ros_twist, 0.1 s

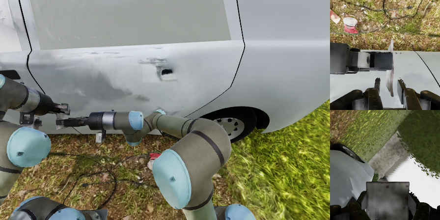R 340 373 885, 1 100 -1, -67 1 74, 69. L 372 377 907, 47 -1 -89, 0 100 -1, 31. Camera -48 -23 1409, 65 -3 -76, -3 -100 2

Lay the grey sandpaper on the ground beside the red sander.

right_twist: {linear: {x: 0.004, y: 0.002, z: 0.007}, angular: {x: 0.00, y: 0.00, z: 0.00}}
right_gripper: {position: 0.059}
left_twist: {linear: {x: 0.000, y: 0.000, z: 0.000}, angular: {x: 0.00, y: 0.00, z: 0.00}}
left_gripper: {position: 0.030}
